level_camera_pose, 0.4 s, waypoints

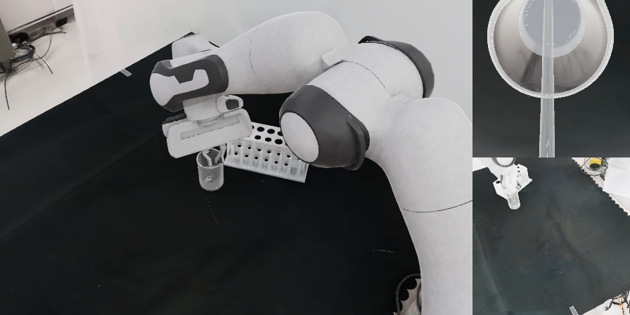R -46 762 678, 20 86 -47, 92 0 39, 7. Camera 907, 0 74 67, 100 0 0
R489690420520586453592500539007

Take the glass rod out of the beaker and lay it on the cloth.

R489662411523592469581500559001
